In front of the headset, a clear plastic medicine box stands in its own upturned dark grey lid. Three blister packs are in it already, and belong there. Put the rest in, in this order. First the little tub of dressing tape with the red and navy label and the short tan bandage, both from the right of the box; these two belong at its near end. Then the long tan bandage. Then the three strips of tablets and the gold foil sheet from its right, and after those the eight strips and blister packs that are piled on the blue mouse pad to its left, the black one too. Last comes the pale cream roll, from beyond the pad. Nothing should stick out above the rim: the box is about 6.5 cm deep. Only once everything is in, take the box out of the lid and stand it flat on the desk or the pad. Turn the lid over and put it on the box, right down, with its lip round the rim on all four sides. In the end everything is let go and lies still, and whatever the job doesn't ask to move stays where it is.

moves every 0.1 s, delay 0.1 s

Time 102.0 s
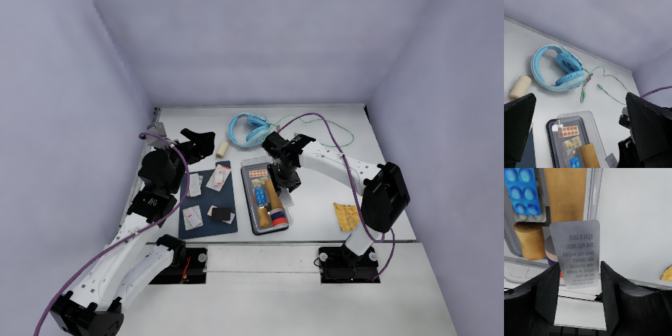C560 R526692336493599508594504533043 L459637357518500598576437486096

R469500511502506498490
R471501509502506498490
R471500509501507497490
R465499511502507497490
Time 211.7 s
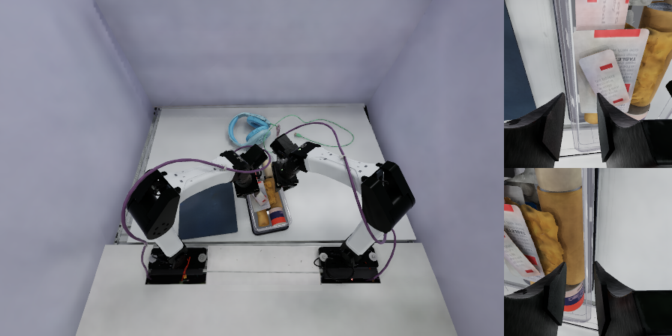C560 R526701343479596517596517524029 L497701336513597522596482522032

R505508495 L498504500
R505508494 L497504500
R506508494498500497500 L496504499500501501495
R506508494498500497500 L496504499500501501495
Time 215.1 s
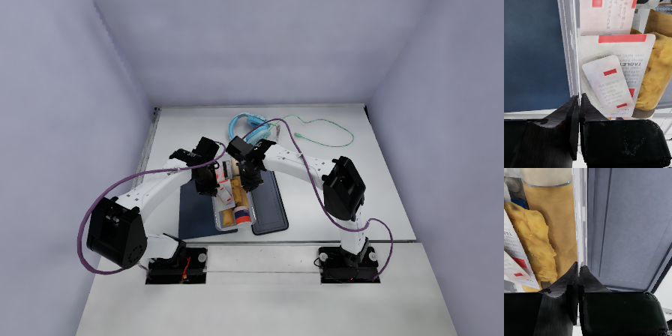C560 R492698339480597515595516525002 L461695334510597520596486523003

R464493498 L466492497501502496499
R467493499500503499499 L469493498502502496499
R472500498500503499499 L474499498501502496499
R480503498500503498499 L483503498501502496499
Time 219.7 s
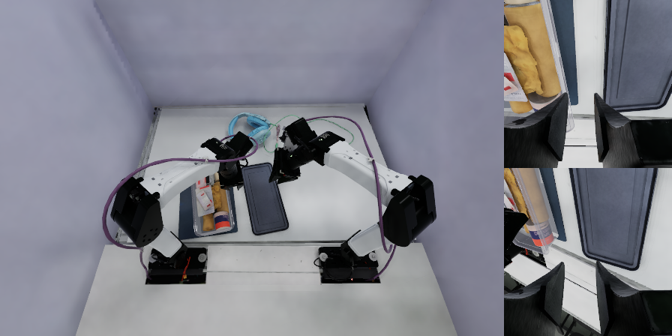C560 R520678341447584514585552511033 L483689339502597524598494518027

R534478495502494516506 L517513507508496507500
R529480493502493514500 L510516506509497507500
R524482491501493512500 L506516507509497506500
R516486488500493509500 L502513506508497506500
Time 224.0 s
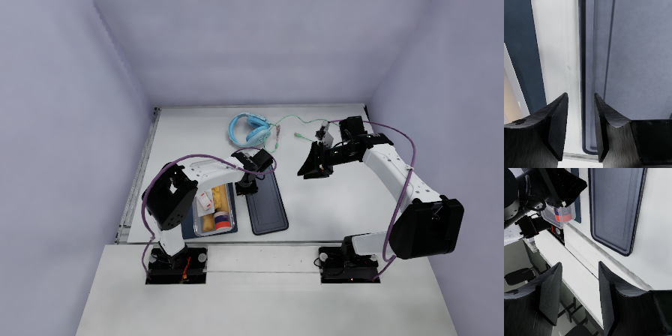C560 R541668342422561513562577512038 L492708341492595529597501523027

R492492496498500516500 L500522500
R492490497498500516500 L496523498
R492489497499500516500 L495518498
R493489496499500517500 L495514498
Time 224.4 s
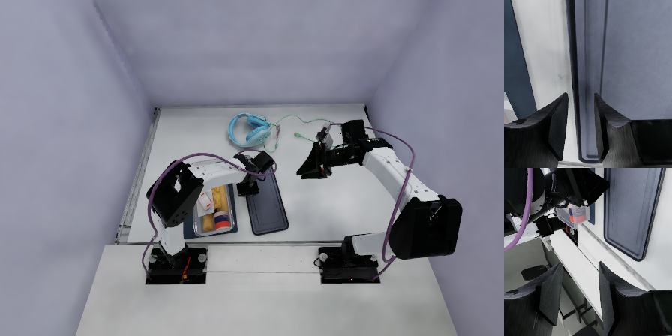C560 R539667342415551513552585509038 L493713342494596528598500522027

R493489496499500517500 L496509499
R494489496499500517500 L495508499
R494488497499499517500 L494508498
R494488498499499516500 L493507497
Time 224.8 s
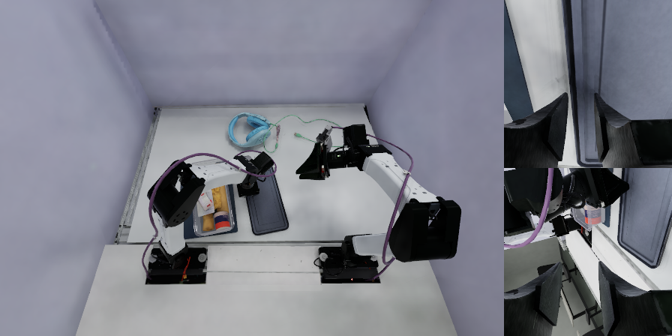C560 R538666342409540514541591506038 L494714342494596529598499522027

R494487498499499516500 L494506497499500501496
R494488497499500516500 L494504497
R495487497500500517500 L494504497499500501489
R495487497500500517500 L493503497499500502492
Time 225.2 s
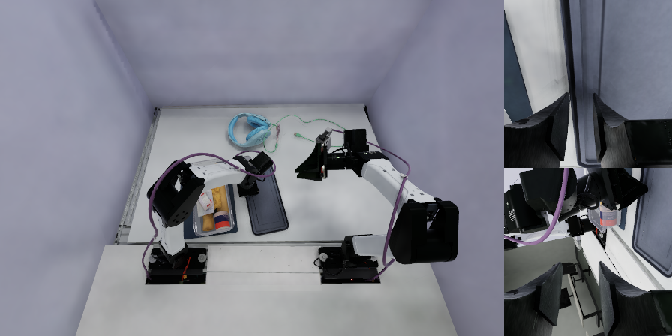C560 R537665342405528515529596504038 L494714342496596529598498521023

R495485499501499516500 L492503497499500502488
R496485500501499516500 L493503497499500502491
R497486500502499512500 L494502497499499502484
R498488499503499508500 L495502497500499502489
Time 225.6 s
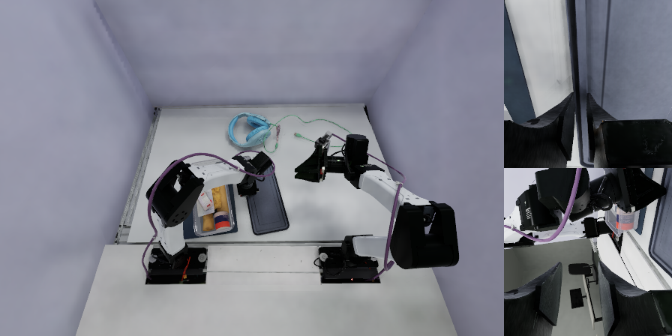C560 R535664342402515516516599501038 L493714342496596528598498521010

R499489499503498504500 L496502497500499502494
R499494498502498503500 L497502498
R500498497 L497492498
R500499497 L497481498
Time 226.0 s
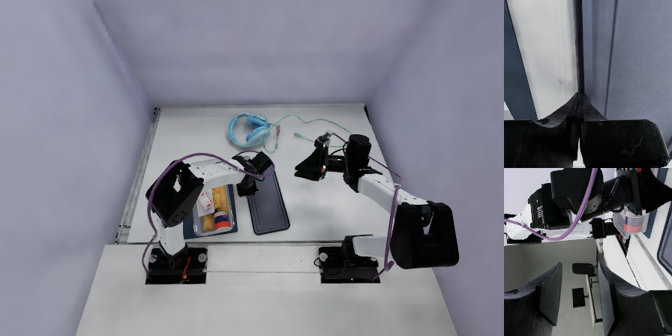C560 R535661342402510516511599503038 L493714342496596528598498521002

R500501497 L497466498
R500503498 L498452499
R500503499 L499453500
R500502500 L501445503503499498499
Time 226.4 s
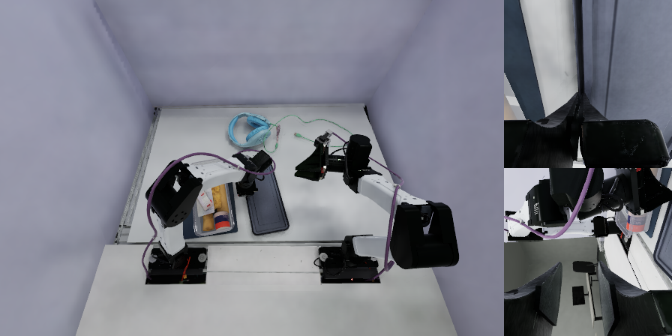C560 R535660341401509515509599504038 L492711341493596526598502521002

L501441504503499498499
L500450503
L500446505503504497499
L497444505503508497499
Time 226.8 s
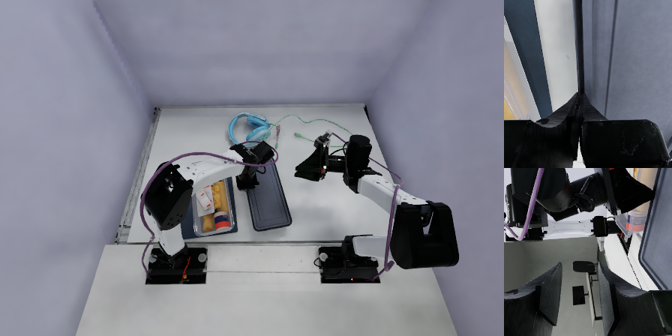C560 R535661341401509515509600504038 L493700342494596526598501521002

L497448505503509497499
L499443508504512495499
L500441508503514494499
L499446506503514494499
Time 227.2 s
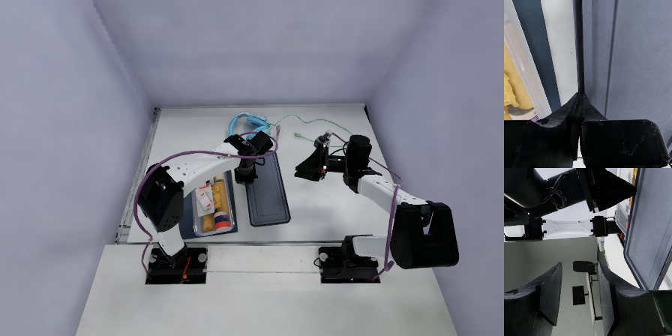C560 R535661341401509515509600504038 L492689344497596528599500513002

L500446507503514494499
L499451503503513495499
L499454502502513495499
L500458502502511495499
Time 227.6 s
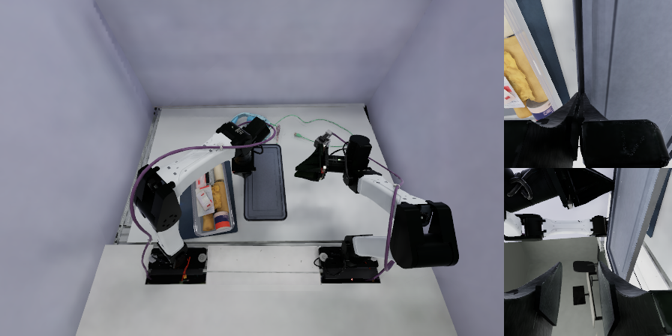C560 R535661341401509515509600503038 L492679347503596529600497501002

L499466500502509496499
L500470500502507496499
L501473500502506496499
L501473501502506495499
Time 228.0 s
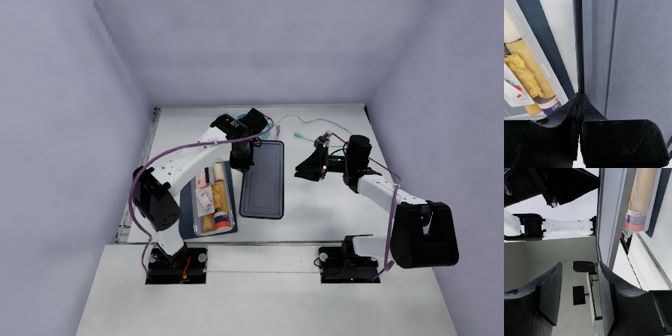C560 R535661341401509515509600503038 L491673348507596528600495493002

L502473502502505495499
L502474502502505496499
L502475501502505496499
L503477501502504496499
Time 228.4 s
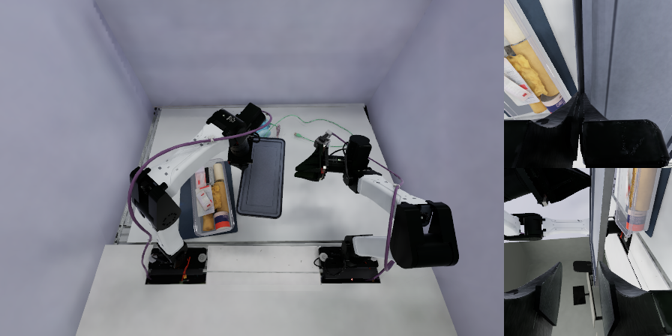C560 R535661341401509515509600503038 L491669349509595529599494489002

L502483501501503497499
L502486500501502497499
L503488500501501497499
L503488500502501497499
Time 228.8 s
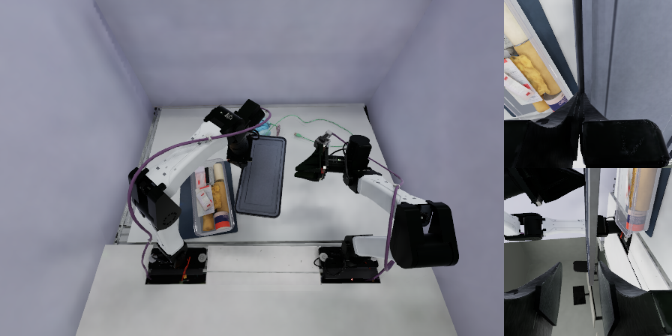C560 R535661341401509515509600503038 L490667349511595529599493487002

L503488501502501497499
L503488501502501497499
L503489501502500497499
L502491501
L501495499
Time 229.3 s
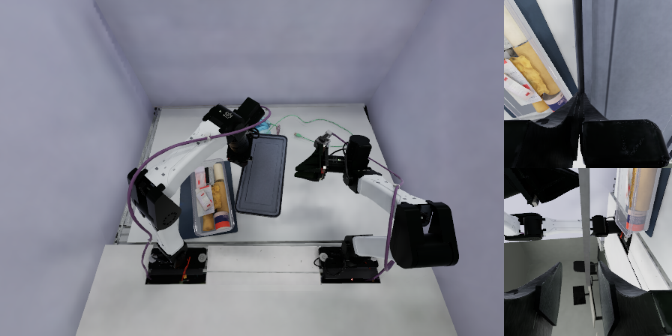C560 R535661341401509515509600503038 L491665350512595529599492486002

L500497499
L500497499
L500497500
L500497500
L500498500
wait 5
R491502501
R483504503
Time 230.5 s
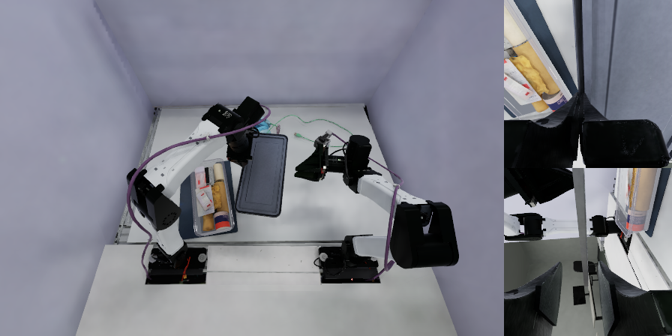C560 R535661341401509515509600503038 L491664349513595530599491486002

R483504503
R481504502
R484503502
R484503502
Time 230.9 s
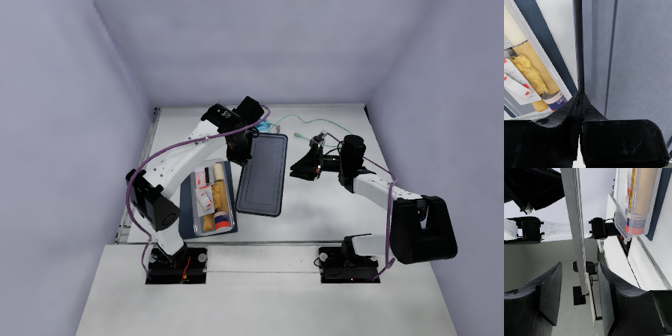C560 R531662343401510514510599503038 L491664349513594530599491486002

R487503502
R488502502
R489501501
R488501500
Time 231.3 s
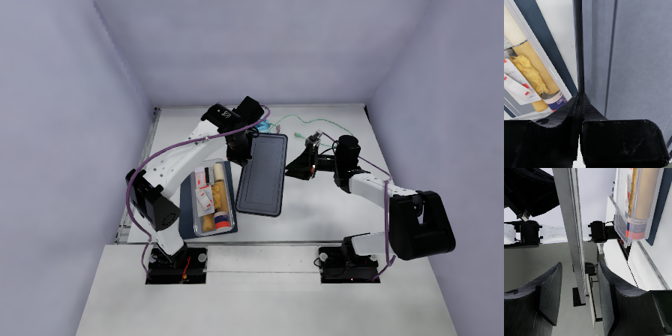C560 R527663343402510515510599503038 L491664349513594530599491486002

R488501500
R489500501
R492500500501501500462
R495499500501501500462
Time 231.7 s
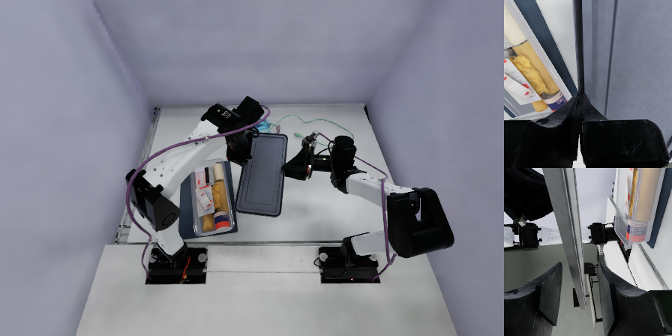C560 R524664344402510515511599502032 L491664349513594530599491486002

R497498500501501501476
R497498499501501501492
R497498499501500501492
R497498499501500501492
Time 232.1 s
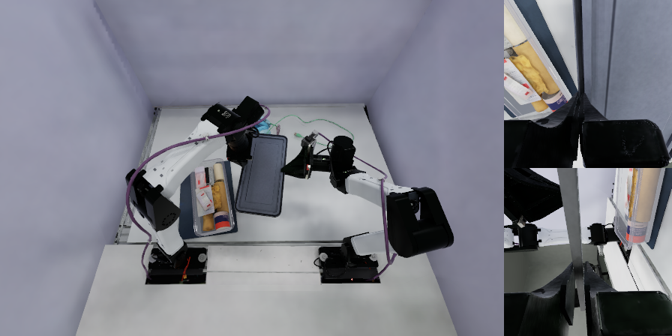C560 R524664344402510515511599502009 L491664349513595530599491486002

R497498499
R498498499
R499498499
R499498499 L502501499
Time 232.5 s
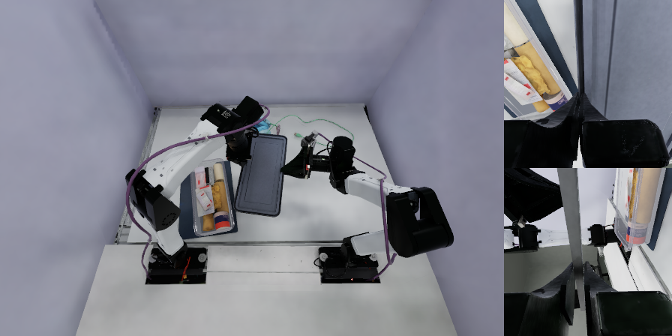C560 R523664344402510516510599502009 L491664350513594530599491486002

R499498500 L502501499
hold
hold
L501501500499500500523
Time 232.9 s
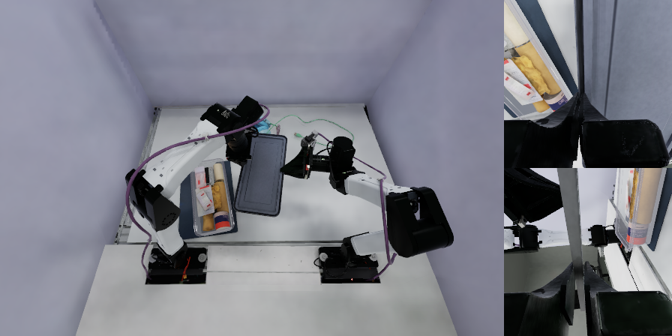C560 R523664344402510516510599502009 L490664350513594530599491486002

L501501500499500500523
L501501500499500500520
hold
R502500501
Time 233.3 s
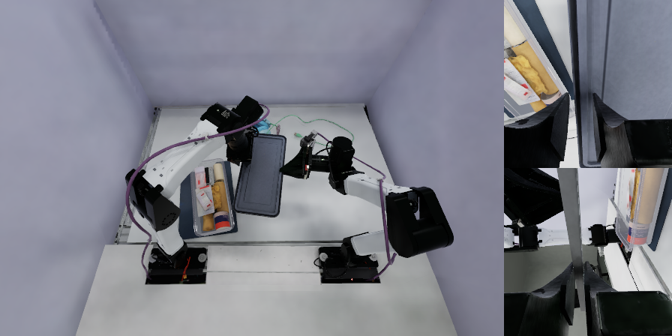C560 R523663343402509515510599503009 L491664350514594530599490487024

hold
hold
L497492497
L495482494
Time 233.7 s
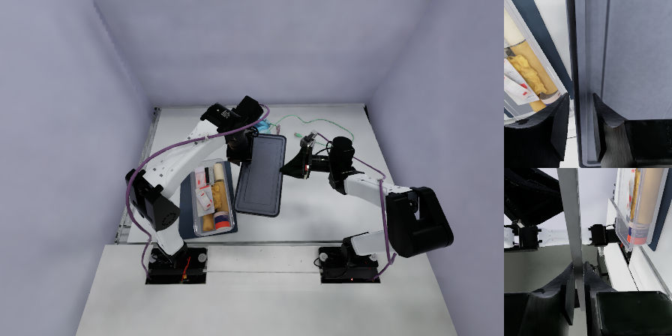C560 R523663343402509515510599503009 L491663349514594530599489487024

L484478494504497502512
L472479494507494503512
R504495497 L457488496510489505526
R508489496 L447491497513486506518
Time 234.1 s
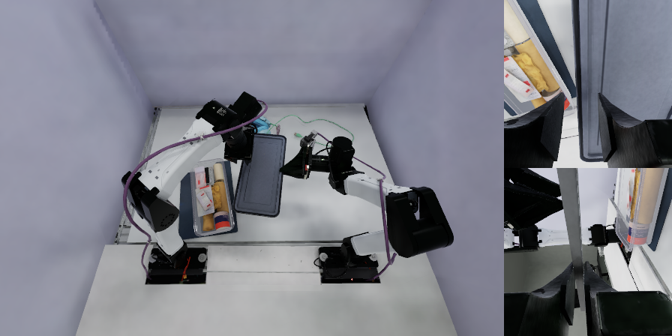C560 R523663343402509515510599503009 L489659349514594533599490488037

R508489496 L456493502513487505513
R511483496 L458494508515487504518
R512480494 L459496512517486504517
R510484495 L466500511513488504512
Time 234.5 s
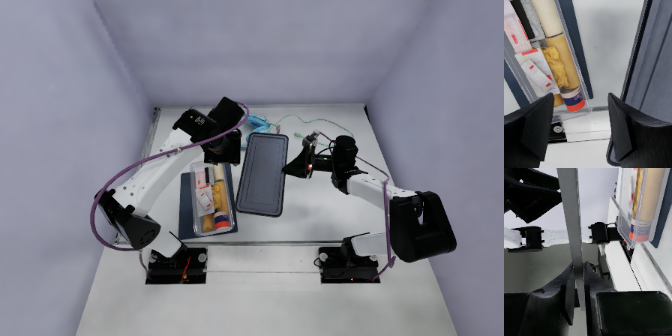C560 R525661343402509515510599502009 L476657347506590543600494498062

R511483494 L461497511515486504517
R510484493 L460494513518486504517
R509488494 L465497511515488504512
R506490495509499498492 L464495510515488504512
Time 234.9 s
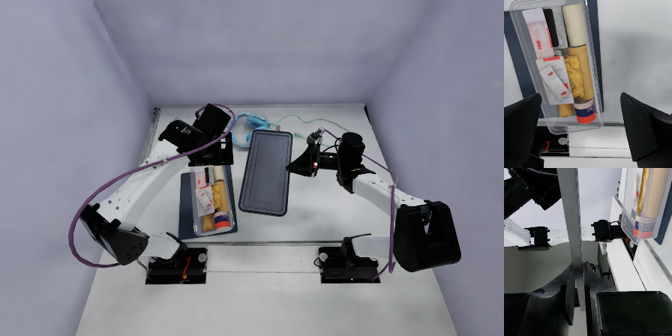C560 R528656342402509515510599503009 L465658348498585553600497509085

R503495496517498497492 L467493512515488504512
R502497498534497494492 L474498510511491504509
R502497498547496492492 L482498508508493503500
R502497498561494490492 L492496507506497502500
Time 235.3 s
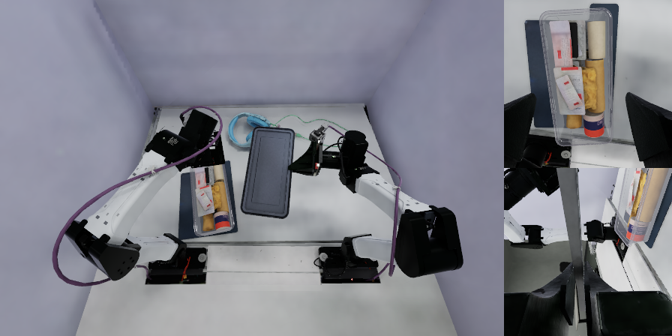C560 R529655341402509515512597520009 L457658349491579560598498518096

R501497498569494489492 L495498506504498502500
R501499500575494487492 L494499504503498502500
R501501501578494487492 L494499503503498503500
R500501502580494486492 L494499502502498502500
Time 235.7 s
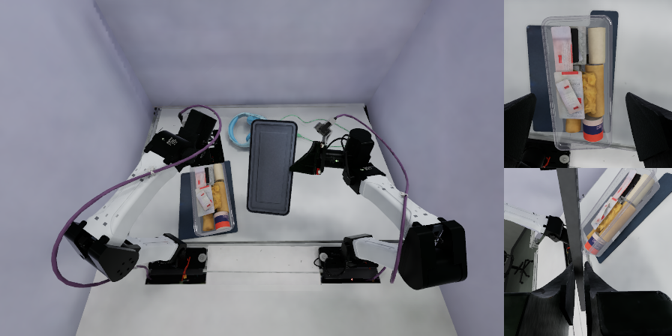C560 R529654341402508515517571568009 L457657350490578562598497519096

R500502503581494486492 L496499501
R500504503581495486492 L498499501
R501507503580495486492
R501511503579496486492
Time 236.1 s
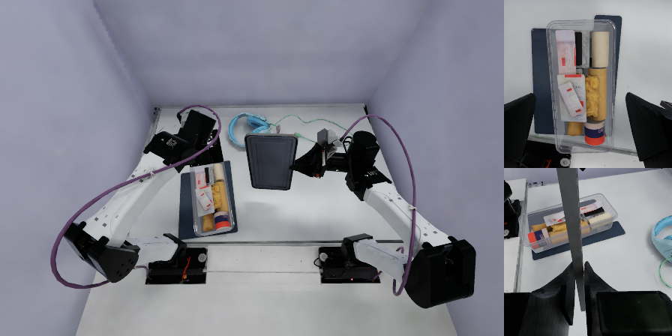C560 R529652340401507514513490599009 L455657350488576564598499521096

R501512504578496485492
R501511504576496486492
R501507504575496487492
R502506504568497488492
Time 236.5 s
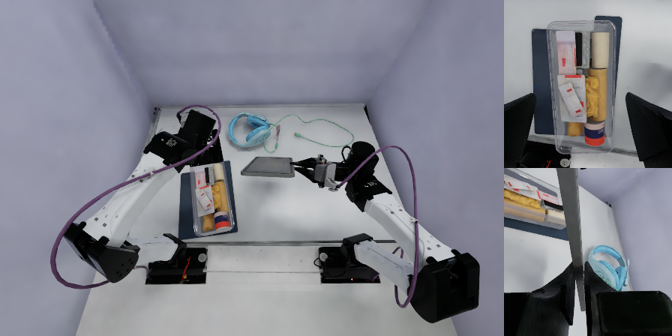C560 R529654340401508513503425566009 L455657351488576564598499521096

R501504503563497489492
R500501503552498491492
R500501501542498493492
R490510502527496496492
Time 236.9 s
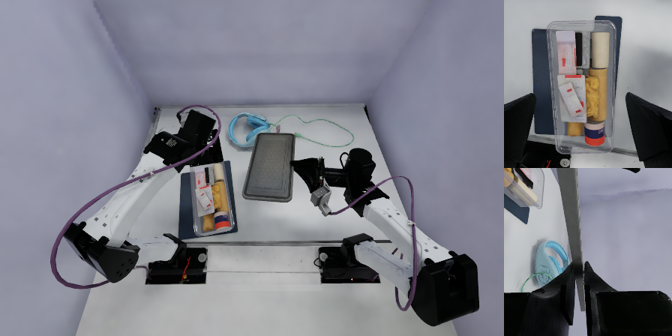C560 R530655341401509514493402516009 L455657351488576564598499521096

R481520503516494497492
R471531505507492498492
R467537508503492498492
R468536508502493499492
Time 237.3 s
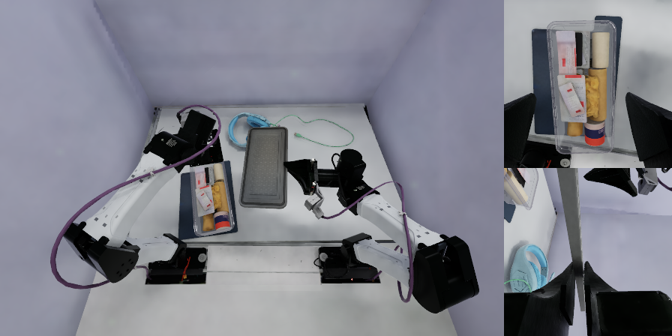C560 R523659342401510507490401499009 L455657351488576564598499521096

R468531507503493500492
R468524506505492501492
R467524507505492501492
R476512507505494502492
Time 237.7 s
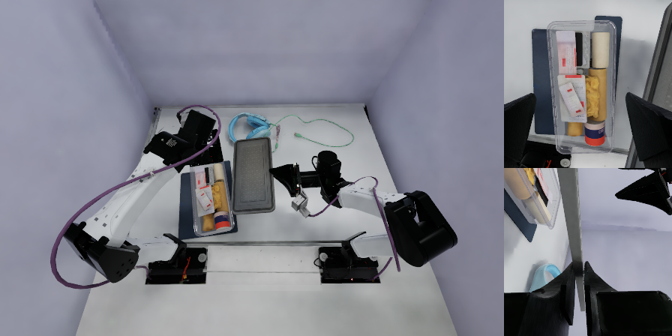C560 R513673343401513496487401502009 L455657351488576564598499521096

R476507507506494502492
R476506506506494503492
R474510505505493502492
R476514502503493501492
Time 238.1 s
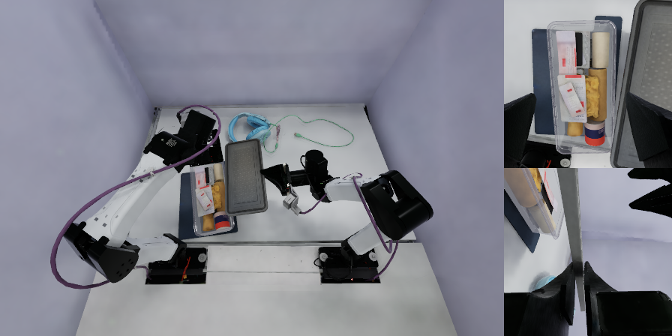C560 R506679346401513490487401499009 L455657351488576564598499521096

R483509500502494501492
R486503499503495502492
R487503499502495502492
R488504498501495501492
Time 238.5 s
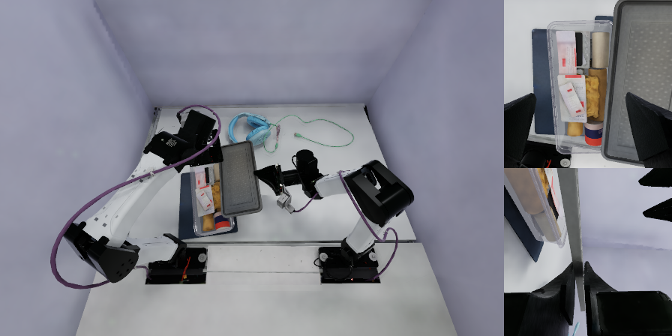C560 R501683347402513486487401498009 L455657350488576564598499521096

R489505497501495501492
R490504497501495501492
R491505497501496501492
R490505497500496501492
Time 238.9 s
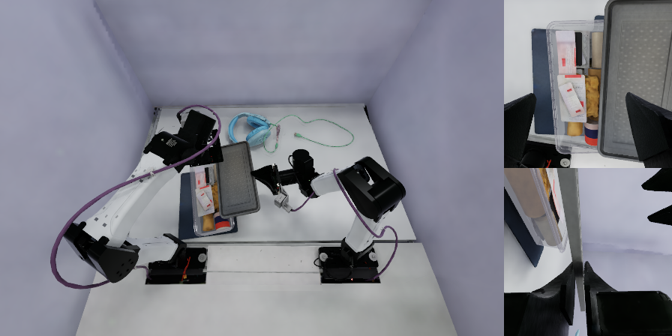C560 R498685347402513483487401497009 L455657350488576564598498521096

R492504497500496501492
R494501496500497501492
R496499496
R497499496
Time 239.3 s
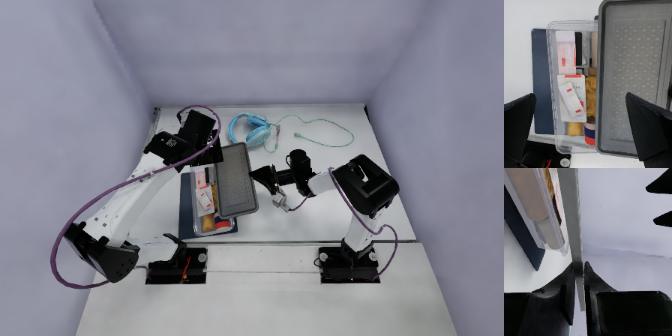C560 R496687348403513482488401496009 L455657350488576564598498521096

R497499495
R497499495
R497500496
R499501497
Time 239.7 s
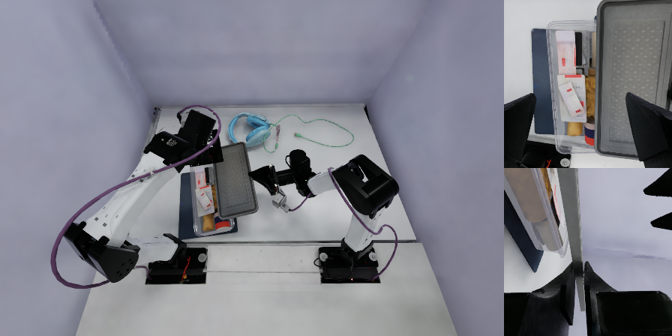C560 R496686347403512481488401496009 L455657350488576563598499521096

R500501499
hold
hold
hold
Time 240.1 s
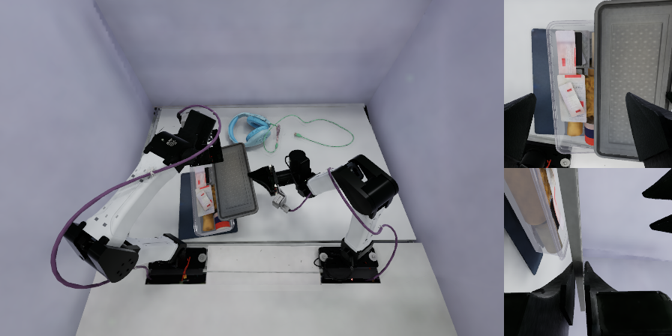C560 R495686346403512480489401496009 L455657350488576563598499521096

R492502497
R483504493499499499492
R471506487
R463507487499501499492
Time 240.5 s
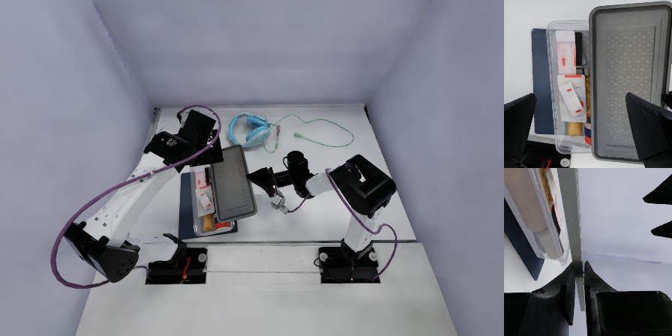C560 R493687344403512477488401497009 L455657350488576563598499521096

R462506489
R466505494499504500492
R473502500500505500492
R479502504501506500492
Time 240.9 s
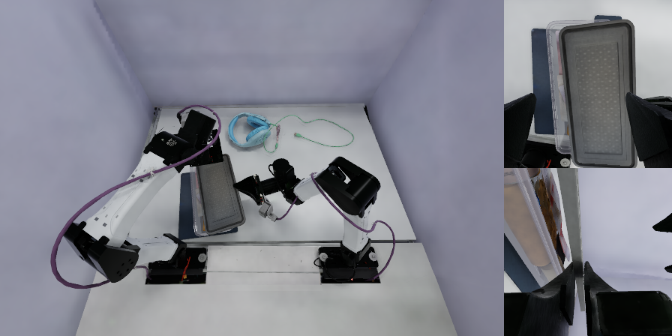C560 R481690336405513472487401499009 L455657350488576563598499521096

R483503505501506500492
R485505505501505500492
R486506506500505500492
R489507507500505500492
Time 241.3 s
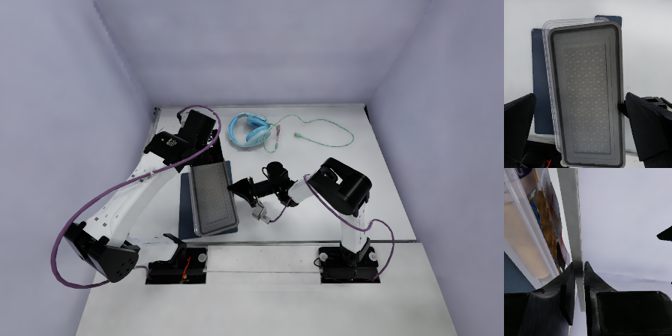C560 R476692335405512472488401498009 L455657350488576563598499521096

R492508507500505500492
R493509508500505499492
R493510508499506499492
R493510508499506498492
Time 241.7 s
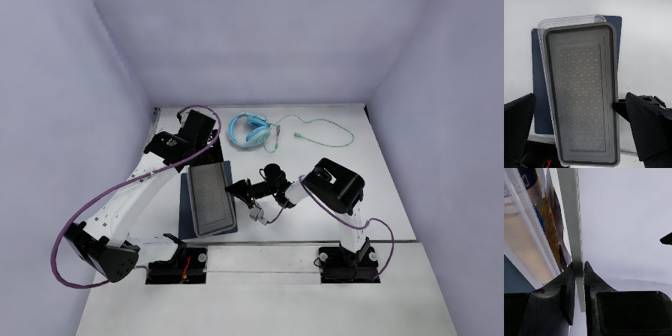C560 R474693334405511472489401497009 L455657350488576563598499521096

R495509508499506498492
R496507509499506498492
R497507508499506497492
R497507508499506497492
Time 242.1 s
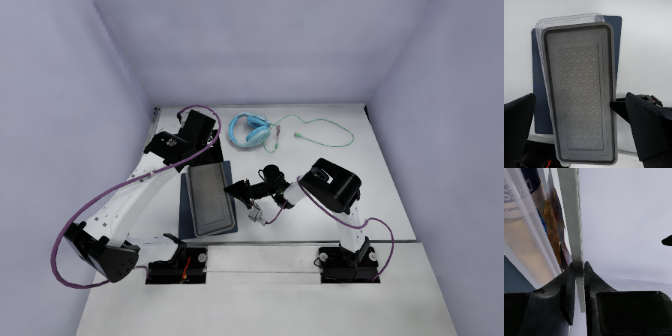C560 R473694334405511472490401497009 L455657350488576563598499521096

R497507508498505497492
R498507508498505497492
R498506508498505497492
R500507508498505497492
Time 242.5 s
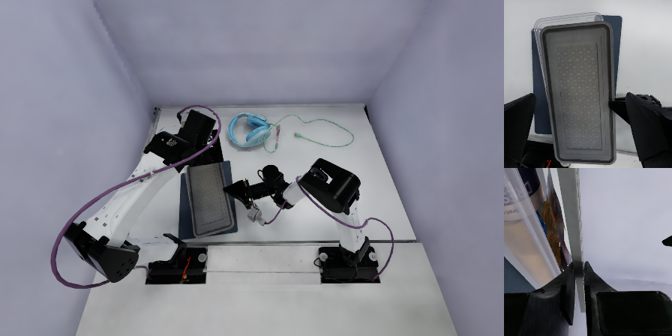C560 R472694334404511473490401497009 L455657350488576563598499521096

R501506507498504497492
R502506507499504498492
R502506506499503498492
R502505505499503498492
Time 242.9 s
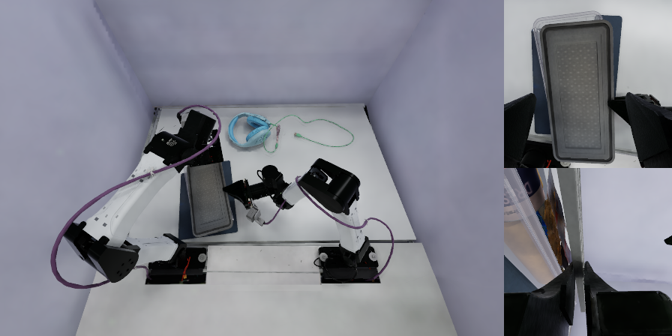C560 R472694335404511475489401497009 L455657350488576563598499521096

R501504503
R501503501
R501503501
R501503501
R501503500
R501503500
R501503500
R501503500
R500497500
R500491500
R502485500
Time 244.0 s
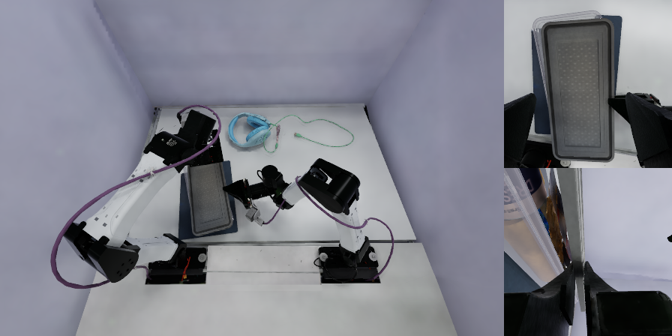C560 R472695336404512476488401498009 L455657350488576563598499521096

R505479501
R510476501
R514474501
R513475501502498503492
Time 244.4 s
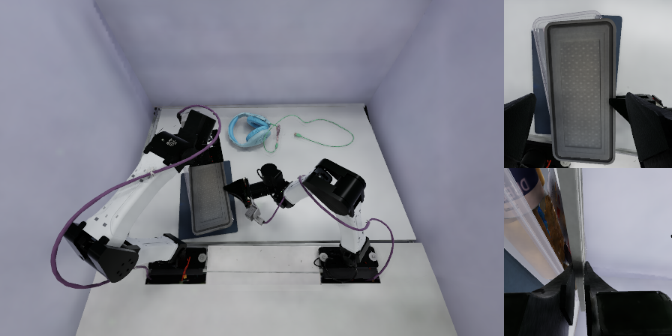C560 R473694336404516477483401501009 L455657350488576563598499521096

R510475500504497505492
R507476499504497506492
R505477498505497507492
R505477498505497507492
